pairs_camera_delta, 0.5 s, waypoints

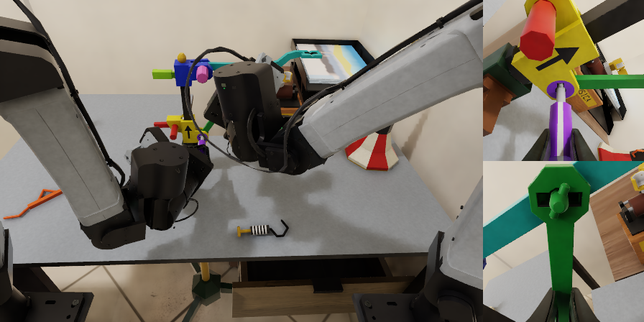R -19 -121 556, -18 -51 84, 82 39 41, 11. L -81 -17 581, 23 -51 83, 54 -64 -54, 14. Camera 465, 3 -75 -66

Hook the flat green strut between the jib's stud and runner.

R: position x=+0 y=+0 z=+0 rotation rx=-0.1 ry=+0.6 rz=+0.3 grip=-11 | L: position x=+1 y=-5 z=+6 rotation rx=-0.3 ry=-0.8 rz=+0.2 grip=-14
